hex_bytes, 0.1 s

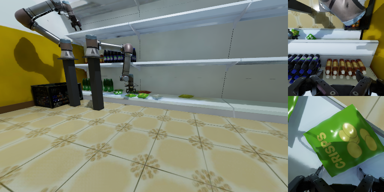R -200 359 1596, -3 99 14, -99 0 -17, 87. L -937 -572 1696, 15 88 44, -94 -1 35, 88. Camera -608, 0 23 97, 100 0 0

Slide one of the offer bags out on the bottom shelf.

84E7FB7F6810804848011800800800800800800000
